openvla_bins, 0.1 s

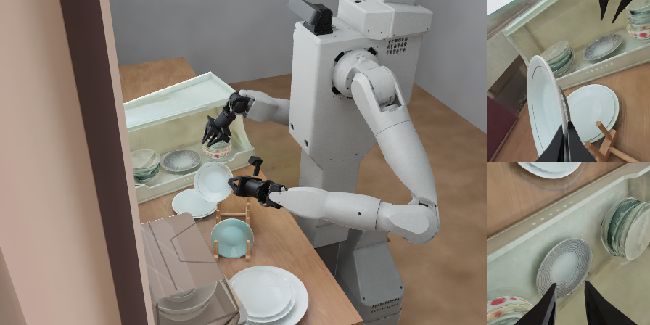R -145 -77 2127, -60 73 34, -78 -42 -47, 26. L -42 65 1875, -71 -20 67, 67 10 74, 4. Camera 1299, 0 -83 -56

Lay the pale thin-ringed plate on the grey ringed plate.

132 126 114 130 112 117 75 123 126 136 120 135 146 0
